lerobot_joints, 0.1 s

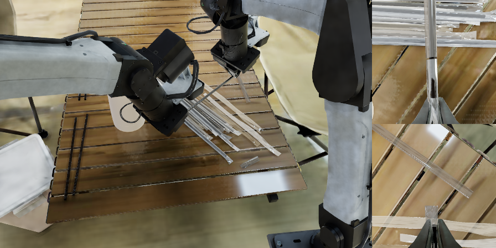R joints 21 122 104 -65 19 69, 430 -206 85, 21 -26 -94, -76 -65 1, 7. L joints -51 106 77 -37 0 0, 276 -26 78, 26 -31 -92, -77 -64 0, 7. Camera -81 2 551, 59 -10 -80, -10 -99 5
{"right_j1.pos": 20.7, "right_j2.pos": 122.4, "right_j3.pos": 104.0, "right_j4.pos": -65.2, "right_j5.pos": 18.6, "right_j6.pos": 69.0, "right_grip.pos": 7, "left_j1.pos": -50.7, "left_j2.pos": 106.2, "left_j3.pos": 76.8, "left_j4.pos": -36.6, "left_j5.pos": 0.0, "left_j6.pos": -0.2, "left_grip.pos": 7}

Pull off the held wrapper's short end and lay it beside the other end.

{"right_j1.pos": 20.3, "right_j2.pos": 122.5, "right_j3.pos": 104.3, "right_j4.pos": -65.0, "right_j5.pos": 19.6, "right_j6.pos": 69.2, "right_grip.pos": 0, "left_j1.pos": -50.7, "left_j2.pos": 98.4, "left_j3.pos": 68.8, "left_j4.pos": -39.3, "left_j5.pos": 0.0, "left_j6.pos": -0.2, "left_grip.pos": 5}
